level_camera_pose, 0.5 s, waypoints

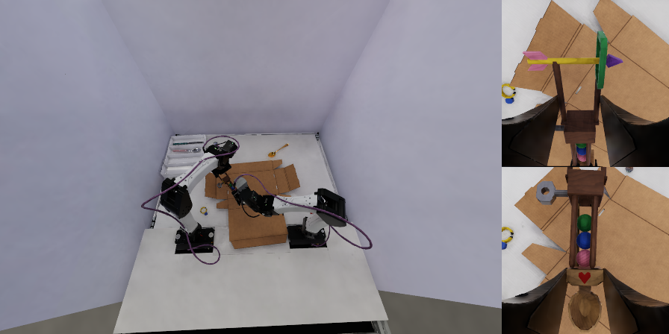R -64 819 358, -61 43 67, 73 -2 68, 40. L -166 788 472, -33 87 38, 76 1 65, 48. Camera 957, 1 84 54, 100 -1 0
R484705340439543567573498568040 L458697368467587538576501565048

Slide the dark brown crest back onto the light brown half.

R485704340441542569576498566000 L461698367470588538577499564006
